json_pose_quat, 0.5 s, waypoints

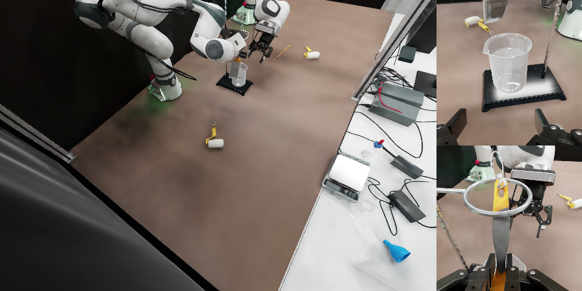R 353 -291 251, -18 81 -56, 98 21 -1, 17. L 366 -110 116, -10 -81 -57, -99 14 -2, 88. Camera 844 -1138 868, -35 42 -84, 83 56 -6
{"right": {"position": [0.353, -0.291, 0.251], "rotation": [0.369, -0.558, -0.683, -0.293], "gripper": 0.017}, "left": {"position": [0.366, -0.110, 0.116], "rotation": [0.343, 0.579, -0.672, 0.309], "gripper": 0.088}}

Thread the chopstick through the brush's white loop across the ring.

{"right": {"position": [0.348, -0.268, 0.275], "rotation": [0.424, -0.534, -0.642, -0.351], "gripper": 0.000}, "left": {"position": [0.371, -0.023, 0.136], "rotation": [0.262, 0.626, -0.698, 0.230]}}
